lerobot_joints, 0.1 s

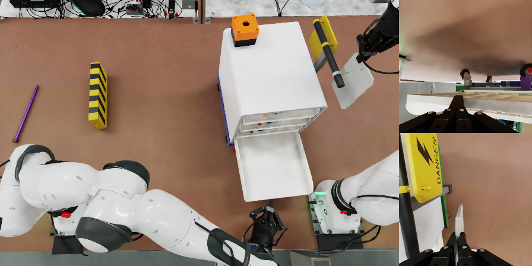R joints 42 -30 -29 -122 -11 89 14, 384 -489 423, -8 4 -100, 5 -100 -4, 7. L joints -94 59 -26 -78 97 95 48, -28 -242 110, 85 -39 -34, 42 91 0, 0. Camera -98 20 1039, 36 0 -93, -1 -100 -1
{"right_j1.pos": 41.8, "right_j2.pos": -30.5, "right_j3.pos": -29.3, "right_j4.pos": -121.7, "right_j5.pos": -10.6, "right_j6.pos": 89.3, "right_j7.pos": 14.4, "right_grip.pos": 7, "left_j1.pos": -93.8, "left_j2.pos": 59.1, "left_j3.pos": -25.8, "left_j4.pos": -77.7, "left_j5.pos": 96.8, "left_j6.pos": 94.8, "left_j7.pos": 48.5, "left_grip.pos": 0}

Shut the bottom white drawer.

{"right_j1.pos": 41.8, "right_j2.pos": -32.3, "right_j3.pos": -27.3, "right_j4.pos": -124.7, "right_j5.pos": -12.2, "right_j6.pos": 92.2, "right_j7.pos": 14.7, "right_grip.pos": 0, "left_j1.pos": -86.6, "left_j2.pos": 52.2, "left_j3.pos": -24.6, "left_j4.pos": -88.3, "left_j5.pos": 96.7, "left_j6.pos": 100.8, "left_j7.pos": 45.9, "left_grip.pos": 0}
